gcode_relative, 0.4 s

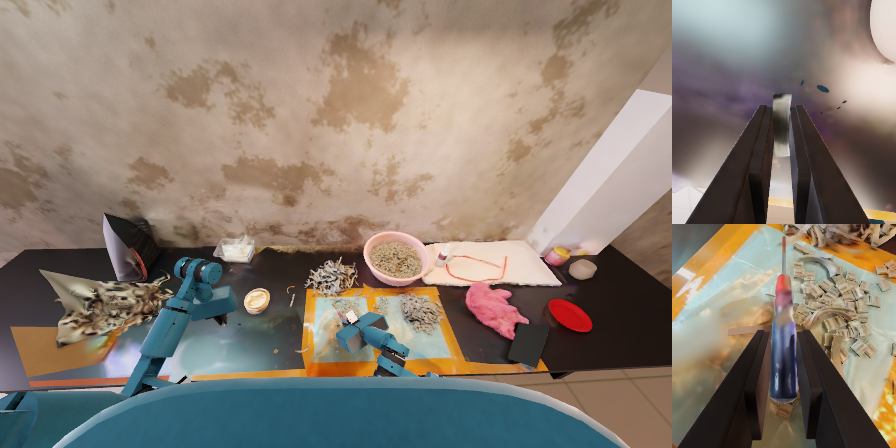R 435 -39 61, 55 34 -76, 53 -84 0, 14. L 450 405 68, 1 -1 -100, 26 -96 1, 9. Base. Camera 58 2 857, 76 0 -65, 0 -100 0

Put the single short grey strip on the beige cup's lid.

T1 G91 G1 X-1.7 Y24.5 Z0.3 A0.2 B0.2 C3.5 S0.0
T2 G91 G1 X11.5 Y-7.0 Z1.1 A0.0 B0.0 C-2.6 S5.3
